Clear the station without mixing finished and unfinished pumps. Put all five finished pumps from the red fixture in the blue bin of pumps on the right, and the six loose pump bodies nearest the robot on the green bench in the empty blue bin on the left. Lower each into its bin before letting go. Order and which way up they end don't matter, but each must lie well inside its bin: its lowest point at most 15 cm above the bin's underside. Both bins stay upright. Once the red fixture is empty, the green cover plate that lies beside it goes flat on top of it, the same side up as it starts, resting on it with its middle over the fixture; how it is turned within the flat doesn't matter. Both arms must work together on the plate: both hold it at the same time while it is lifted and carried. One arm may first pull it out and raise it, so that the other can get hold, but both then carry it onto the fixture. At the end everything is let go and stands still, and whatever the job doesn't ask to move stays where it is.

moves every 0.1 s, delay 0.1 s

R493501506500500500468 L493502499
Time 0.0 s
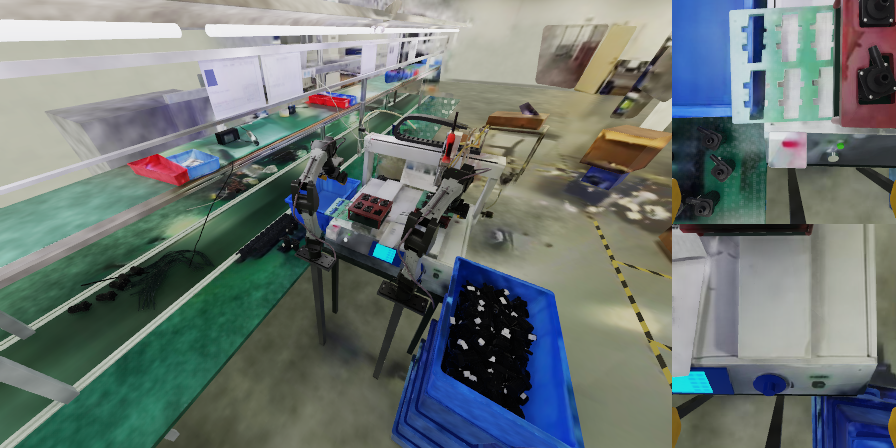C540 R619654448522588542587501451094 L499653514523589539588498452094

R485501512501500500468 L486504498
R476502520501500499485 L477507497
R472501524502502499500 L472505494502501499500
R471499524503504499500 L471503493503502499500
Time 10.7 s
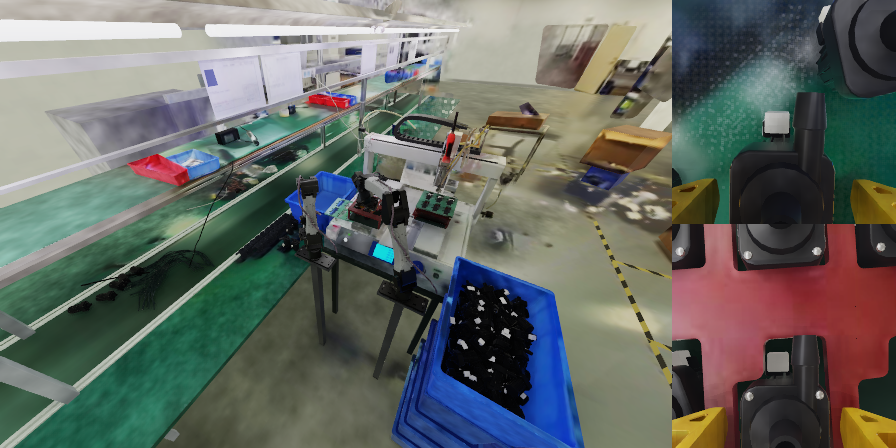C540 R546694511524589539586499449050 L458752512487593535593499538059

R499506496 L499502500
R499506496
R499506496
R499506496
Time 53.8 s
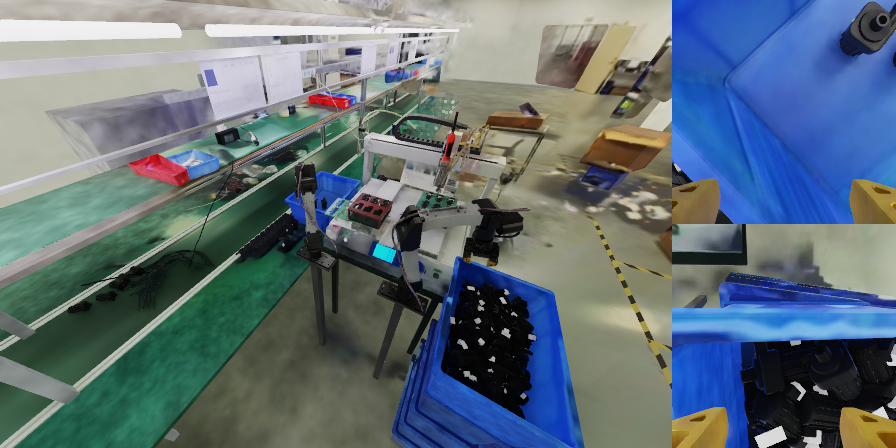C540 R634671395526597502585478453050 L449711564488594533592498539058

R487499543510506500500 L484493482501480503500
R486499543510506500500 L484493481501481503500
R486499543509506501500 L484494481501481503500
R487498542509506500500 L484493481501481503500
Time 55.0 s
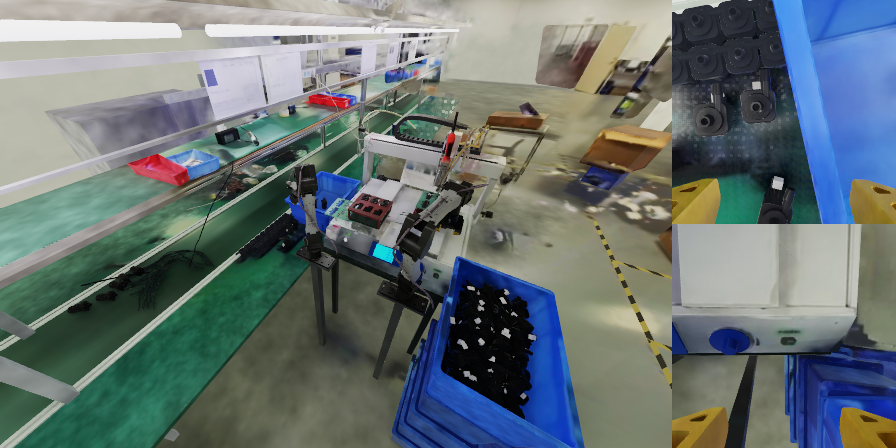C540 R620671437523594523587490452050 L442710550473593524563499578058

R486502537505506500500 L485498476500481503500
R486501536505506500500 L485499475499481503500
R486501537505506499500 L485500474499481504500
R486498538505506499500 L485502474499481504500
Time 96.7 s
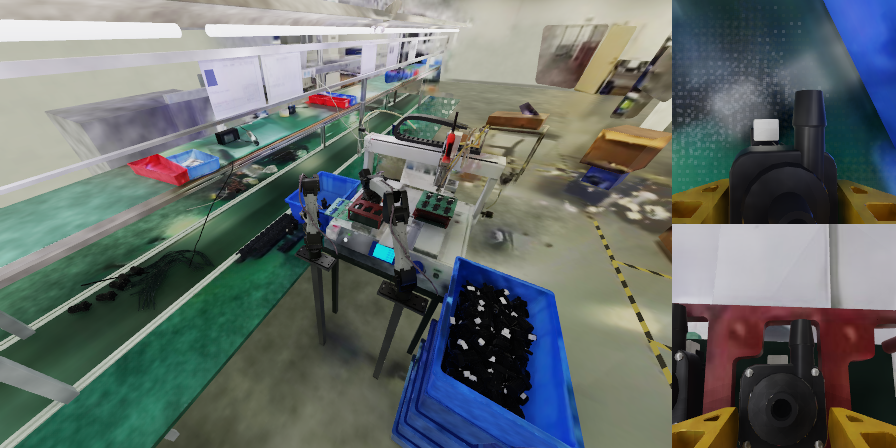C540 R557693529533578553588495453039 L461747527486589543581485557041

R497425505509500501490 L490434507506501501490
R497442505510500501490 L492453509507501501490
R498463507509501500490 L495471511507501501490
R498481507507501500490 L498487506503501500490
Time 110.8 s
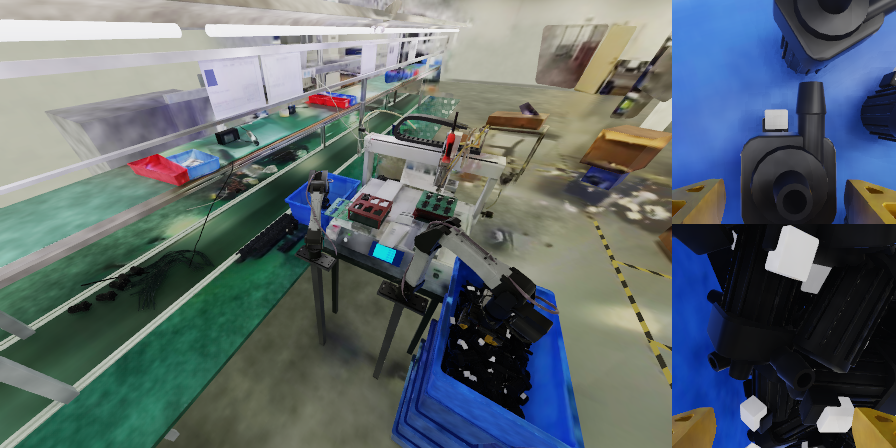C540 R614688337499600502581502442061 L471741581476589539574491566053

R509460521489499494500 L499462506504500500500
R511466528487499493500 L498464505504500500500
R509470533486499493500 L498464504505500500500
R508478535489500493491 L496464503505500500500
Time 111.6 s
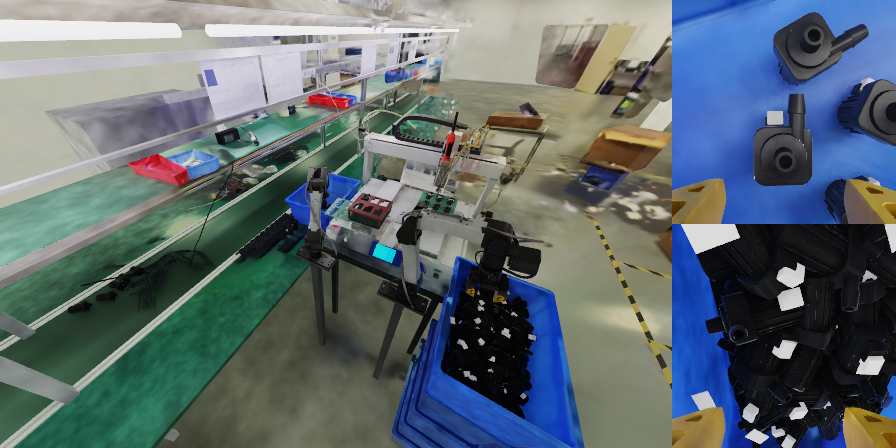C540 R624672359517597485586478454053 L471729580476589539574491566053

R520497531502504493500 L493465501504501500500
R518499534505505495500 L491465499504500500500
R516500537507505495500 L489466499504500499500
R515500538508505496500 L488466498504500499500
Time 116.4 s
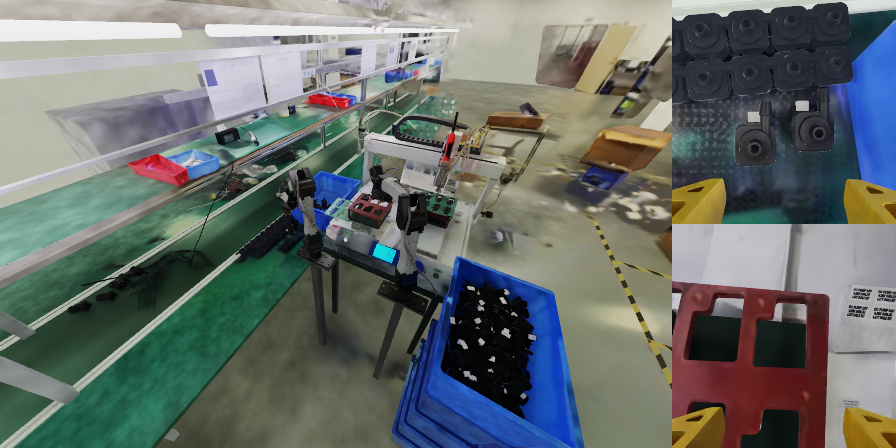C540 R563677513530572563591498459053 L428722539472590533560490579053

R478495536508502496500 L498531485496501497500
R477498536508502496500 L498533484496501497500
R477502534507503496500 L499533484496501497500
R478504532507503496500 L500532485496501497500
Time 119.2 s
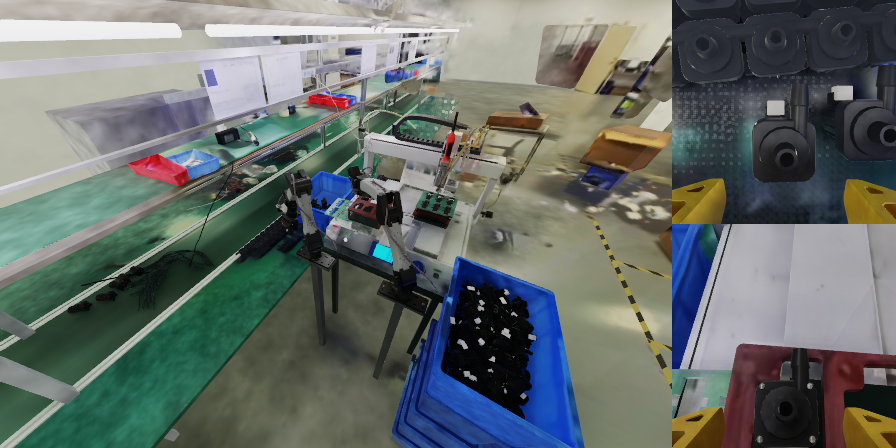C540 R543684538534562570591498458053 L427739535474592529559491580053

hold
R502508503498499500500 L500511501500502500500
R503513506 L499520501500504500500
R504515506498499501500 L501522498499504499500
R502516504 L502520497498503499500
R503515502 L502515501
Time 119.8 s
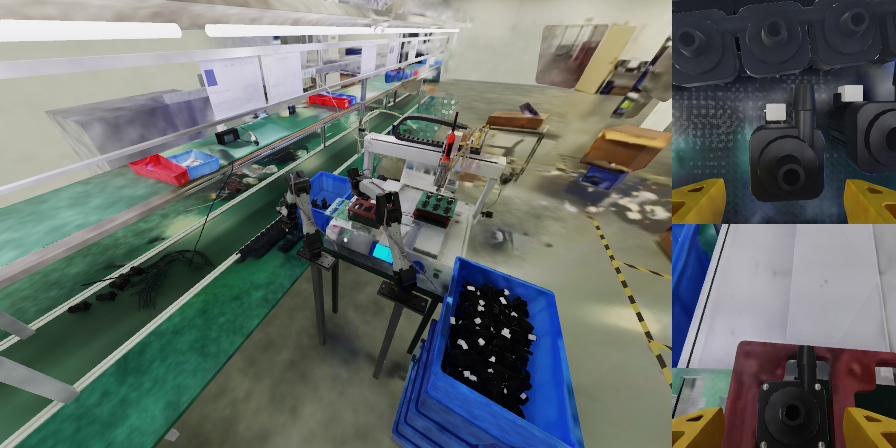C540 R543687539534563570591498458053 L426745535475592530561491578053

R504518500497498500500 L501513502
R505521497496498500500 L502512501
R505520497496499500500 L502510501
R506519497496499499500 L503509501
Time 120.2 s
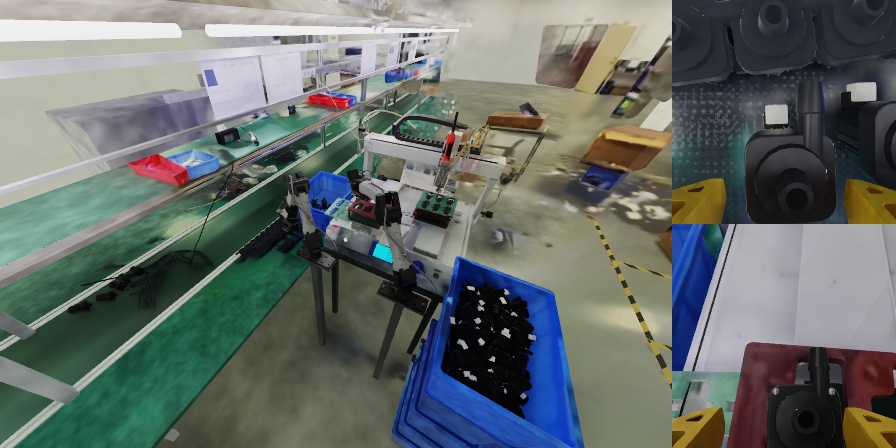C540 R542690540533562571591500458053 L426749535475592530562492578053

R506516498497499499500 L503508501
R506518497496499499500 L503508501
R506517496496499499500 L503507501
R506516496496499499500 L503504501
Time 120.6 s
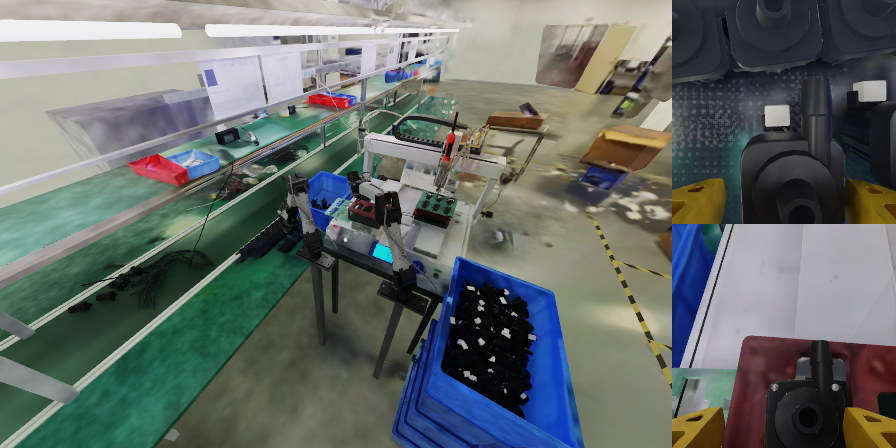C540 R542691540533562571591500458053 L426752535475592530562492578053

R506516496496499499500 L503502501
R505515496495498500500 L503500502
R505515496495498500500 L503500502
R505514496495498500500 L503500502
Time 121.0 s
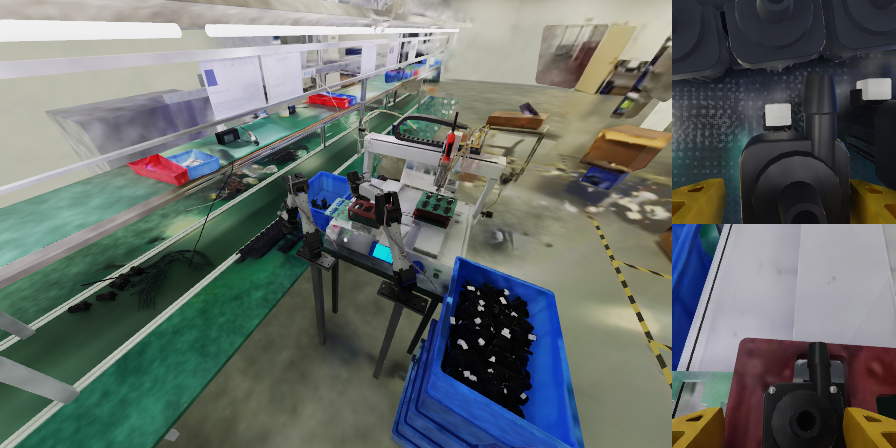C540 R542692540534561572591500458053 L426753535475592530562492578053

R505514496495498500500 L503500502
R503512496496498501500 L502500502
R500506497
R500505497
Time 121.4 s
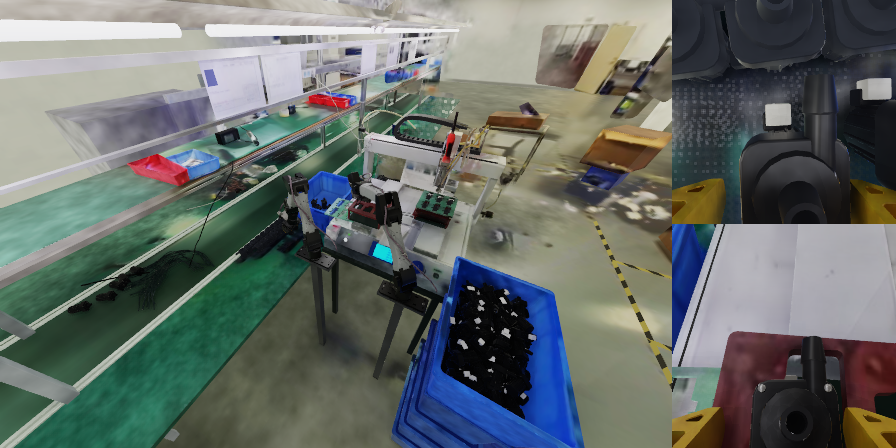C540 R544694540533562571591499458053 L426753535475592530562492578053

R501505497
R501504497 L501499502
R501504497
R501504497
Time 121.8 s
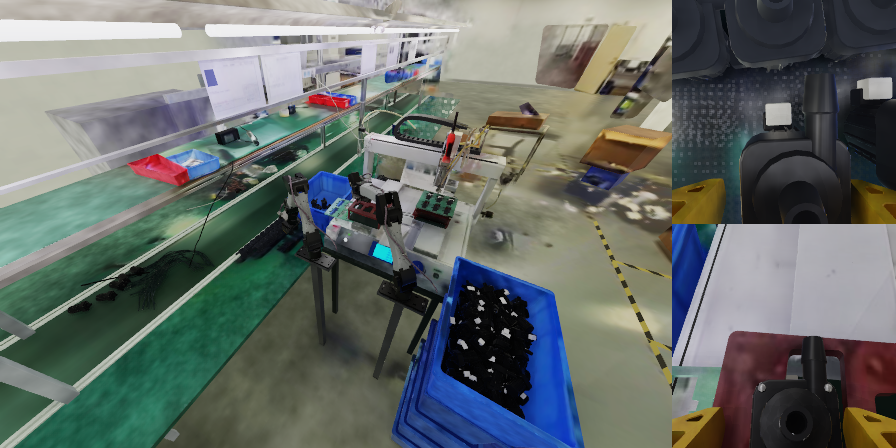C540 R544694540533563571591499459053 L426753535475592530562492578053

R501504497
R501504498
R501503499
R501503499499500499476 L500499501500500500475
R501503499499500499476 L500499501501500500475
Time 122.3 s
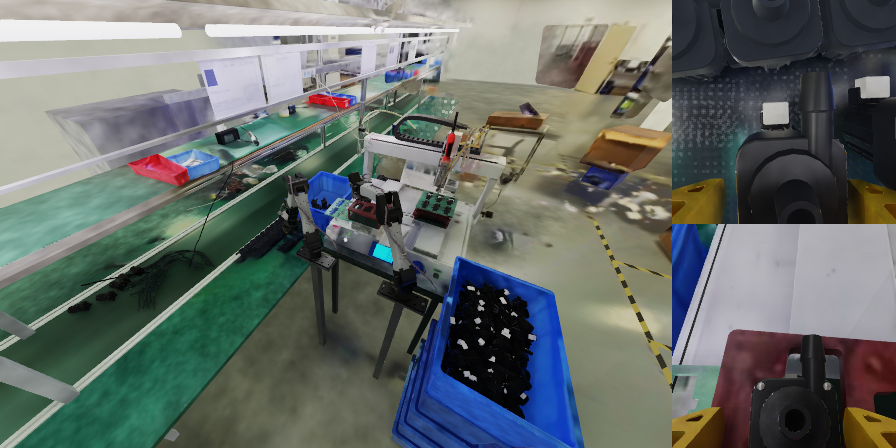C540 R545694539534563570591498458041 L427753535475592530562492578040

R498504500499499500488 L499499501500499500488
R496503500499499500490 L499499500500499500488
R496504500499499500490 L499499501500499500488
R496503500499499500490
R496491502 L498488500
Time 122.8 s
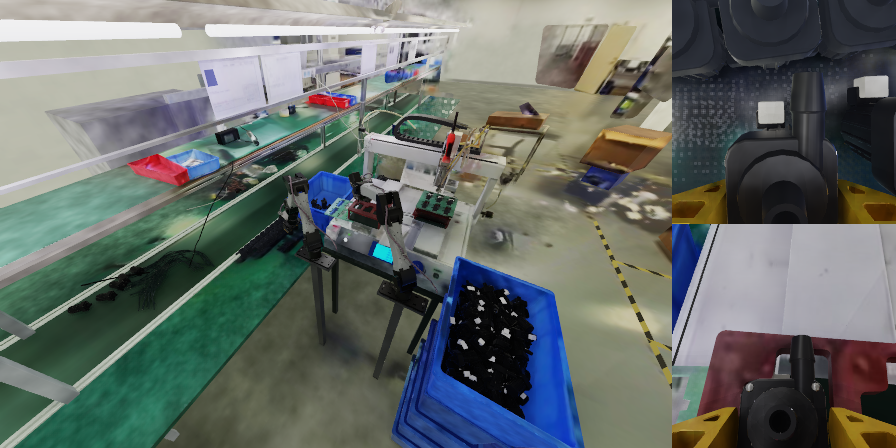C540 R545694539534563570591498458040 L427753535475592530562491578040

R495479505 L498477499
R495462507 L496458499
R494447510505500501490 L493441503504500502490
R494431508508500501490 L488428510508500504490
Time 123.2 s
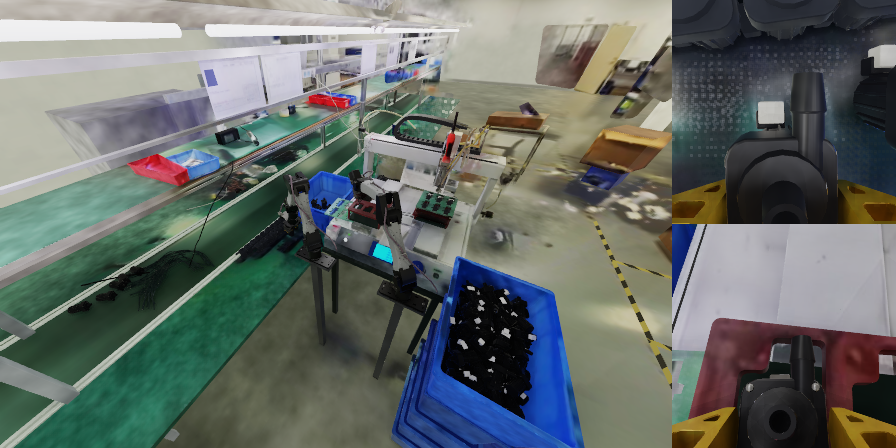C540 R545692538533570564591493460040 L429748530479595522562495579040

R495421505511501501490 L485424513510500505490
R496438505511501501490 L487444512508500504490
R498460506511502501490 L488466509507500504490
R498478506508502500490 L490482505505501503490
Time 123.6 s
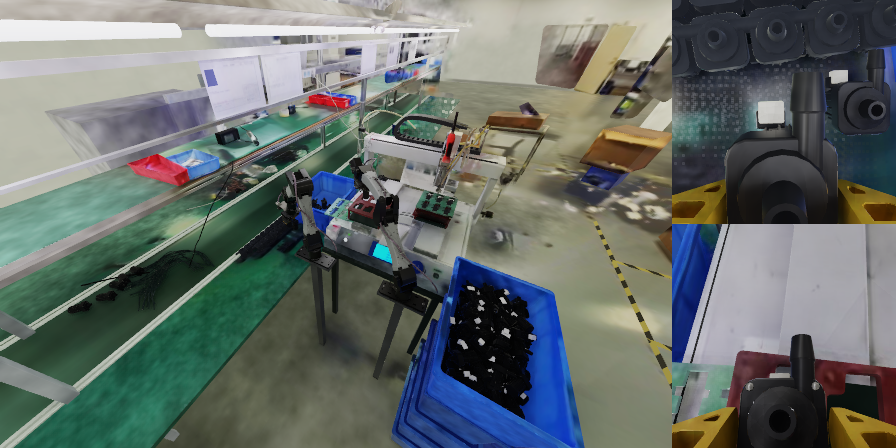C540 R545676538531569566592496460040 L428733533477594527562493578040

R498485505507502499490 L492486502504501502490
R497483505507502499490 L492486502503500503490
R498481505508502499490 L491486502503500503490
R499481503507502499490 L493487502503500503490
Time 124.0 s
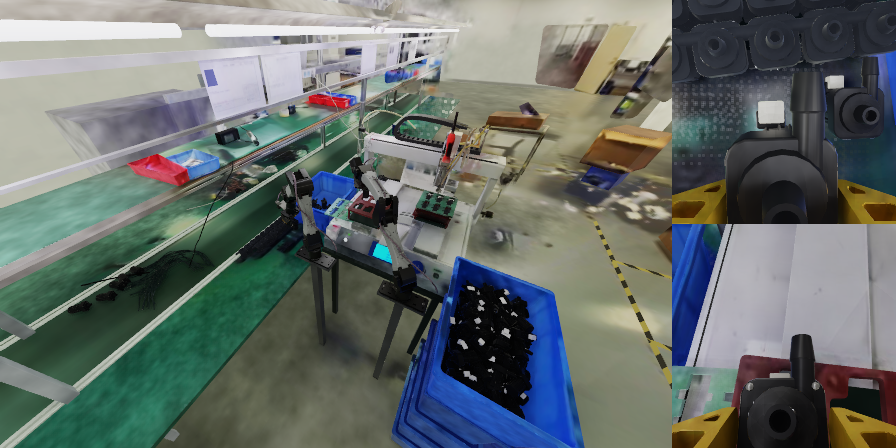C540 R545675539531568567592497460040 L427731533477593528562492578040

R499486502505502499490 L494489502503500502490
R500489501504501500490 L496494502
R501493500 L498498501
hold
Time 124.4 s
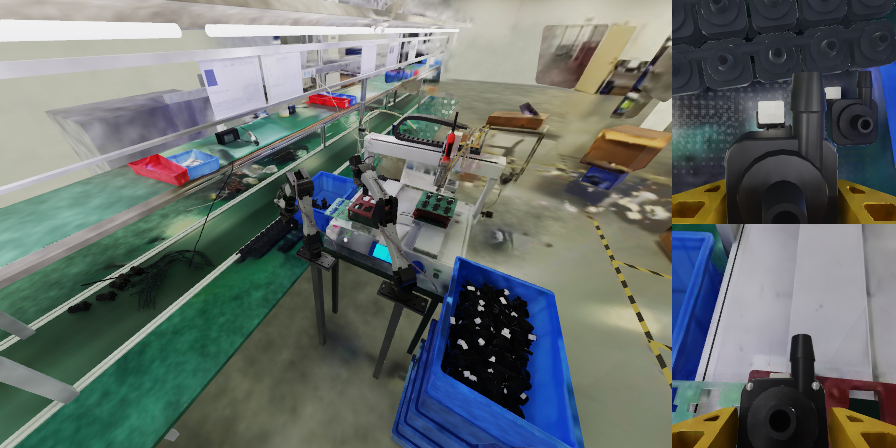C540 R544672540532564569591498459040 L426729534476592530562491578040

R502498497
R501492498
R501492498
R501492498
R501492498
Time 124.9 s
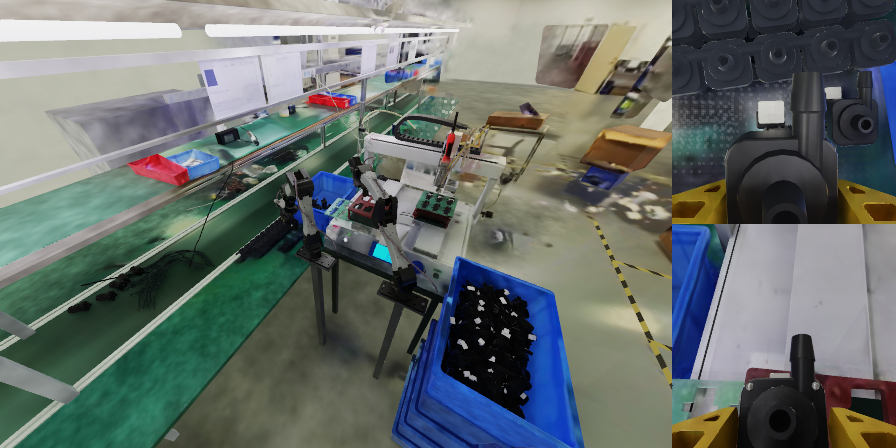C540 R544674540533565568591497459040 L426729533476592530562491578040

R501492499
R500495500
R500497500
R500498500
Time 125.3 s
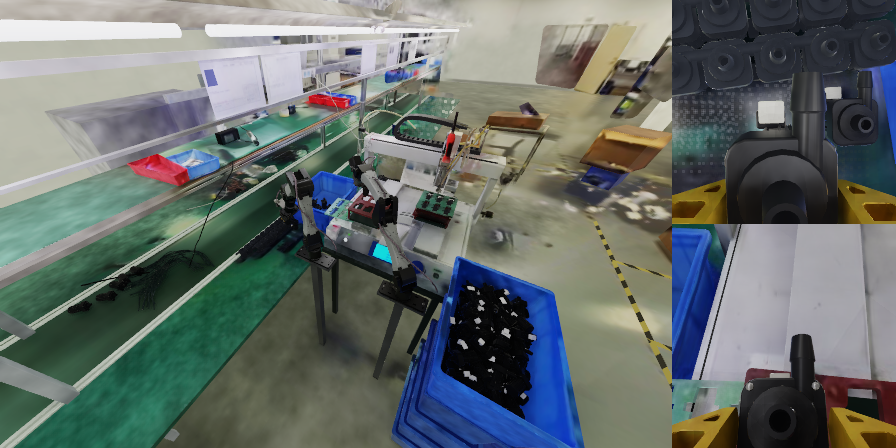C540 R544673540533565569591498459040 L426729534476592530562491578040

hold
hold
hold
R499502501
R499502501
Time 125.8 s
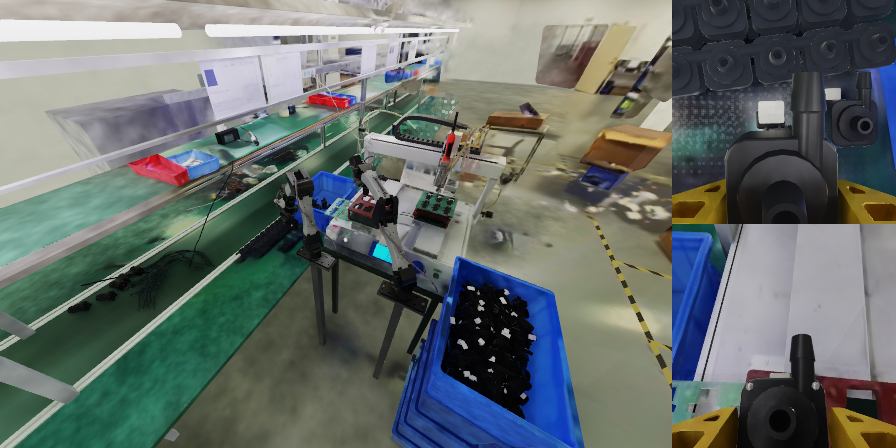C540 R544672540533564569591498459040 L426729534475592530562491578040

R507499489497500501490 L501495501
R514496478495501502490 L502490502
R520491468494501503490 L503485503
R525485466495502504490 L504482503
R528487466495502504490 L504480504
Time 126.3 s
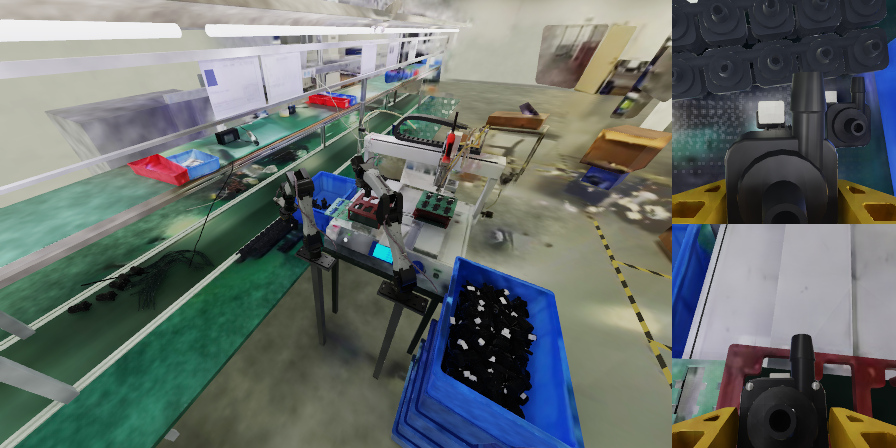C540 R549669530532569565591497459040 L425725535475592530562491578040

R528494466493502504490 L505480504
R526500466492502504490 L506481504
R525503466491501504490 L507482504
R525504465491501503490 L508482505
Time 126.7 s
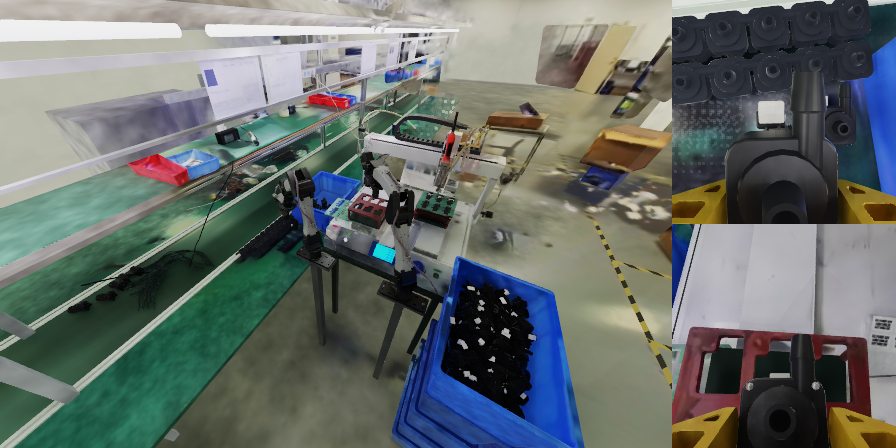C540 R557665520531572562590499456040 L425719535475592530562491578040

R526503465491501503490 L508481505499499501490
R526502465492501503490 L508481505
R526503465492500503490 L507481506
R526505465492500502490 L507481505
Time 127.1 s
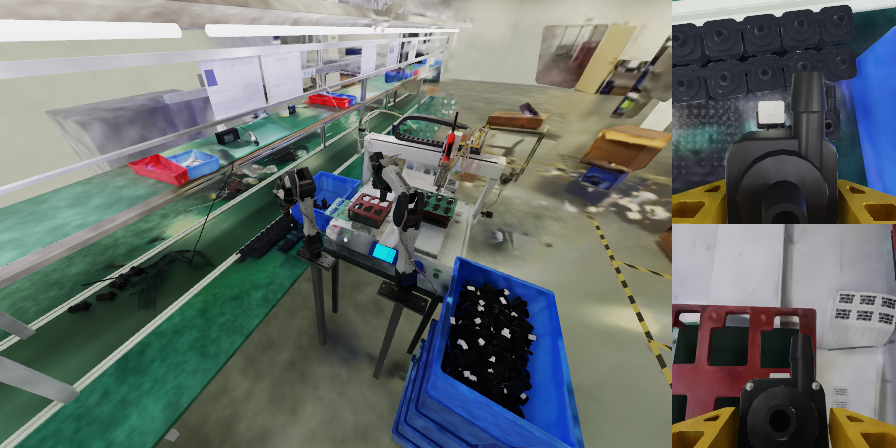C540 R566662508530577557589499454040 L426714537476592530562490578040

R525506465492499502490 L507481506
R525507466492499501490 L508482507499498501490
R525508465491498501490 L509483508
R525508466491498501490 L509484509
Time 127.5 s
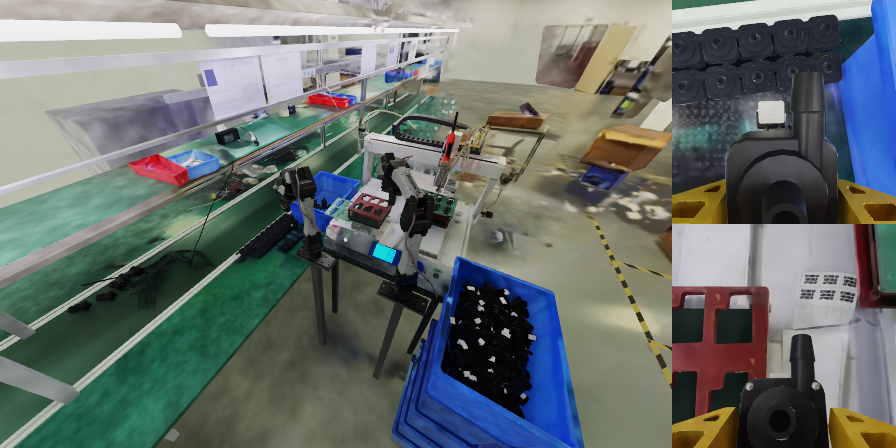C540 R576660495530580553587500451040 L427707540476592530561490578040

R525508466491498502490 L510488510499498501490
R525508466492498502490 L511490511499497501490
R524508466492497502490 L511494511498497501490
R523508466491497502490 L512499511496497501490
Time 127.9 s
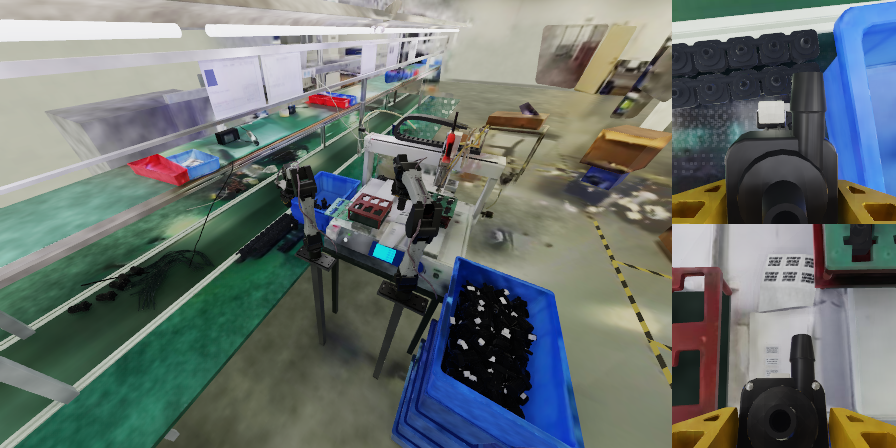C540 R584659485529582549586500449040 L429701544475591532561489579040

R523508466491497502490 L511503512495497500490
R523509467491497502490 L512509513495497500490
R523509467491497503490 L512512513495496500490
R522509468491496503490 L513513512494496500490
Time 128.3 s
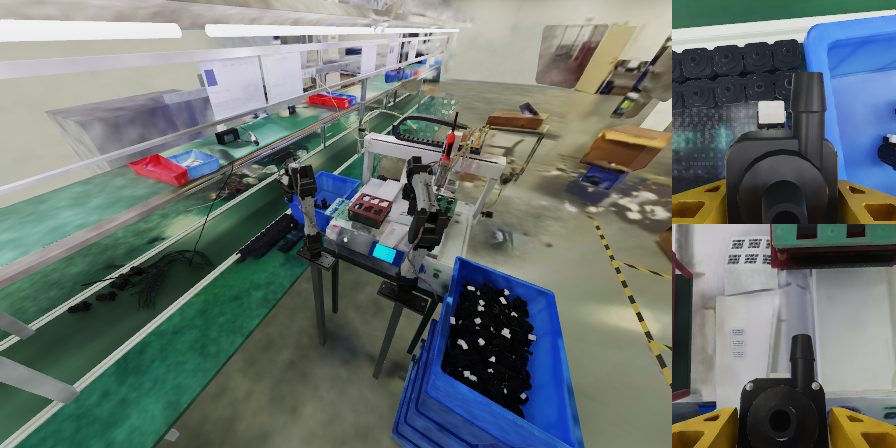C540 R595657471529585545585498447040 L433697549474591533560488579040

R522509468491496503490 L512513513494496500490
R521509468491495503490 L512514513495496500490
R520509468491495504490 L512515513495496501490
R519508468491495504490 L513515513494496501490
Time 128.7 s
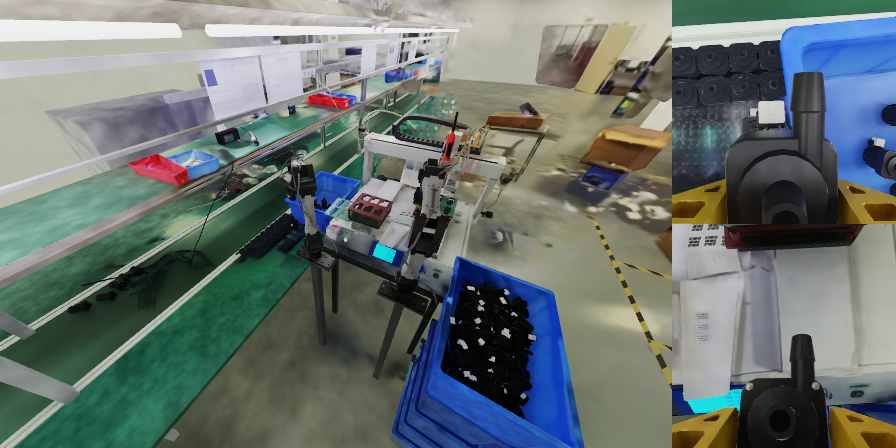C540 R603656460529587541584497445040 L435696554473591532558488581040

R518508468491495504490 L512515513494497501490
R517508468492495504490 L512515513495497501490
R517507469493494503490 L512516513495496501490
R516506468493494503490 L513516513494496501490
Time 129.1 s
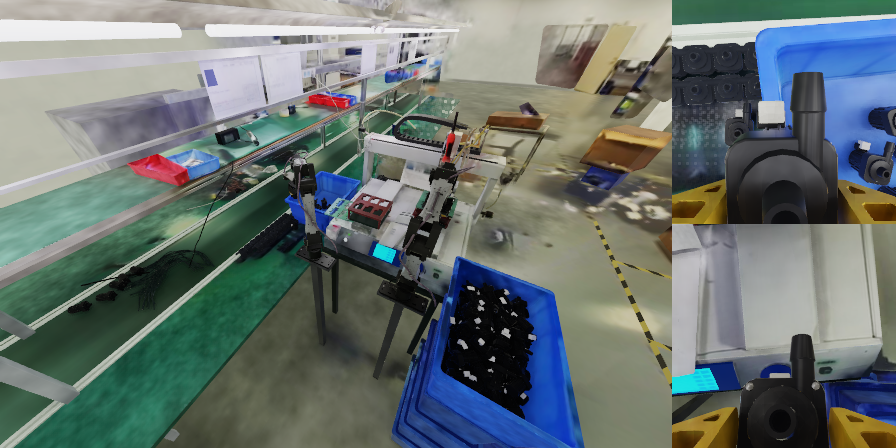C540 R613655446530589534582494443040 L439696560473591532556489582040

R515507467492494504490 L513516513494496501490
R515507467492494504490 L512517513494497501490
R515506468492494503490 L512516513495497501490
R514503467493493502490 L512517513495497501490
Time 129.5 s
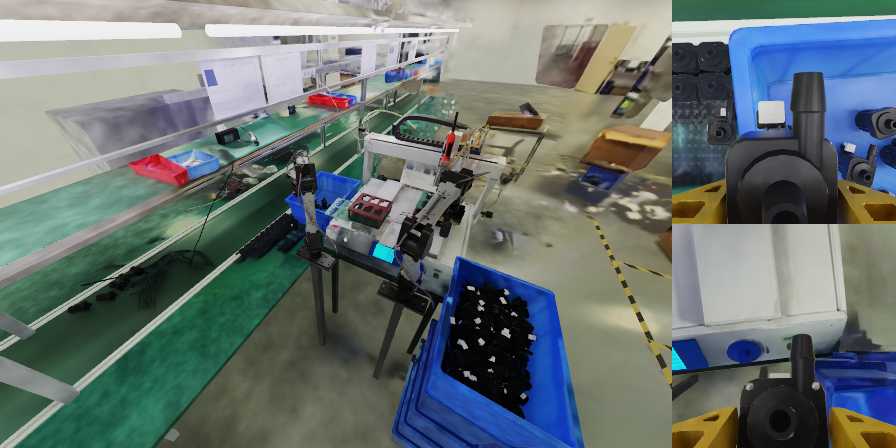C540 R618656434529592527581491442040 L442696565472591530555489583040

R514501467494493502490 L513517512494496501490
R513500466494493501490 L513517512494496502490
R512500467494493500490 L513518513494496502490
R511500466494493500490 L513518513494497502490
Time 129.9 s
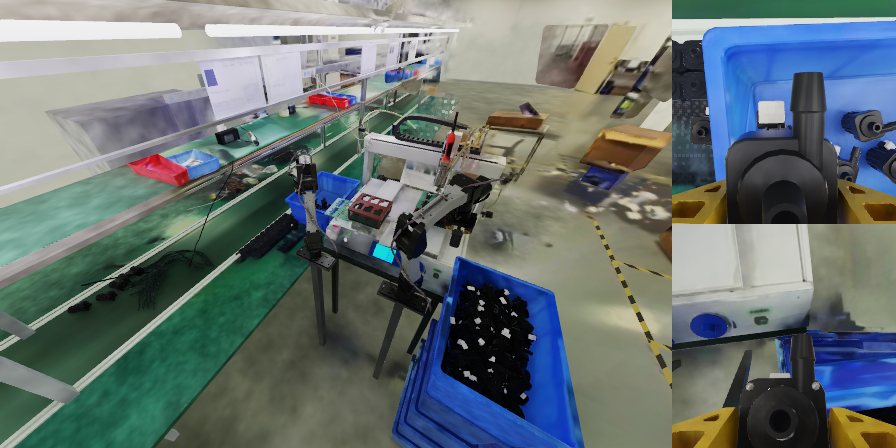C540 R623656420530593520580487441040 L445696570472591529553489584040

R511500465494493500490 L512519513495497502490
R510501464494493500490 L512521513495497502490
R509501465494493500490 L512522512494497502490
R508502465494493500490 L512524511494497502490
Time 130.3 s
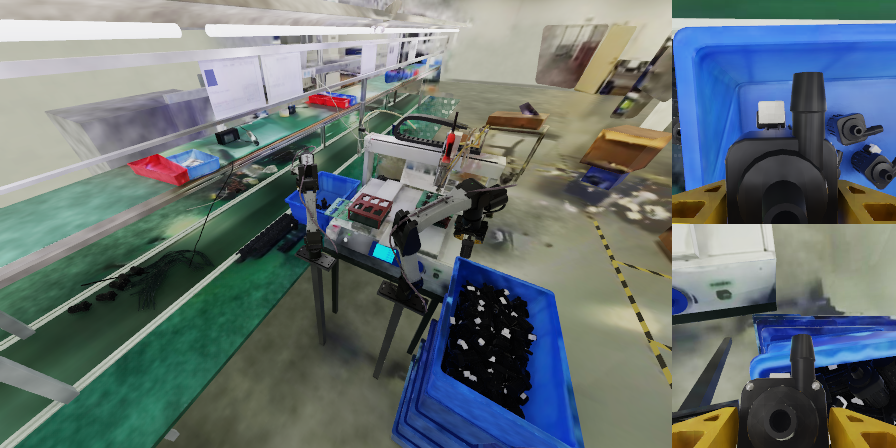C540 R627656405533594512578480441040 L448696575471591529551489585040

R508503464494493501490 L512527511494497502490
R508504464494493501490 L512528510494497502490
R508505464495492501490 L511531508494497502490
R509506464496492501490 L510533505494497502490
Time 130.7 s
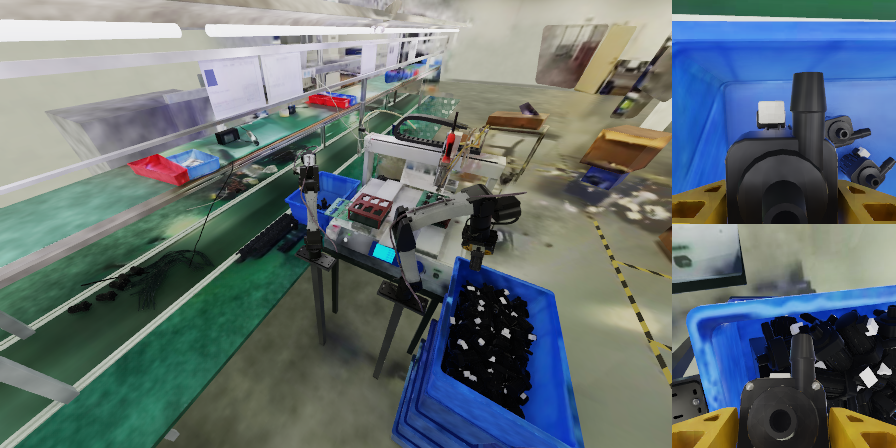C540 R629656391535594504577474442040 L450699580471591528550489586040

R511508464496492501490 L509535503494498502490
R512511464497491503490 L507536502494498503490
R512514463498491504490 L506536501495499503490
R512515462499492504490 L506539498494499503490
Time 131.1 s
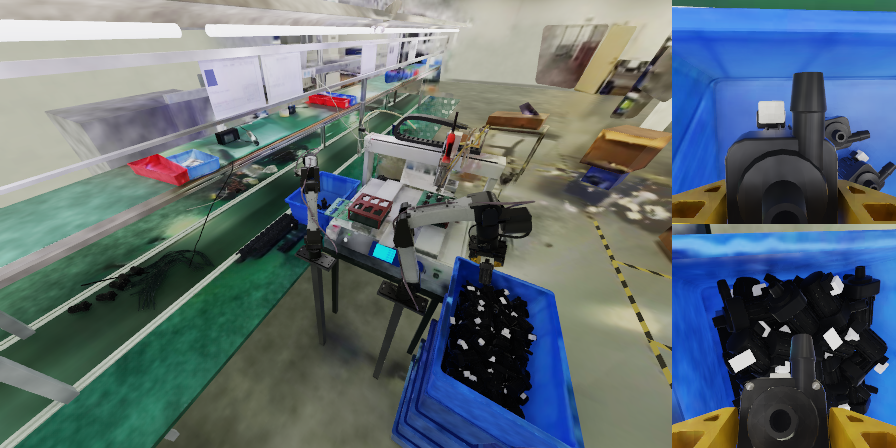C540 R630656376537593497576468444040 L452703583471591528549489587040

R511515462500492504490 L506543494493499502490
R510516463501492505490 L506546491491499502490
R511515462501492504490 L506547490491499502490
R511514461501492503490 L506547490492499502490
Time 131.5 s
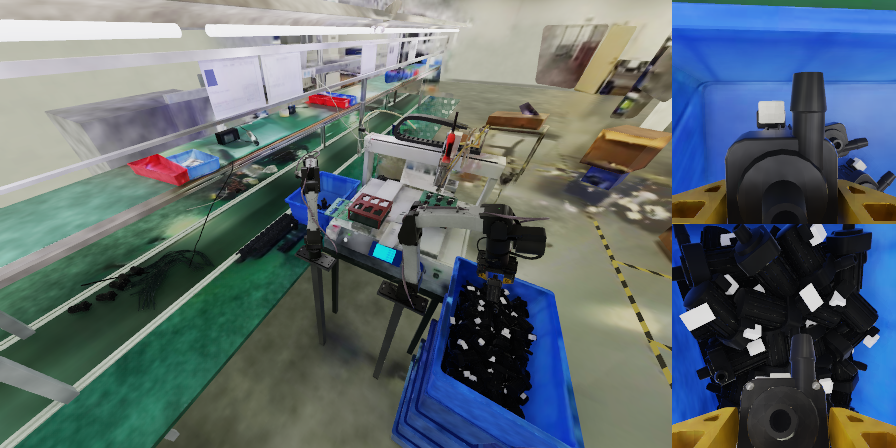C540 R631660360533594494578469446040 L452708585470591530548487587040

R510514461502493503490 L506549489491500502490
R509516461503493504490 L506548488491500502490
R509519460503494504490 L506547489491500502490
R508521460504494504490 L506549488491500502490
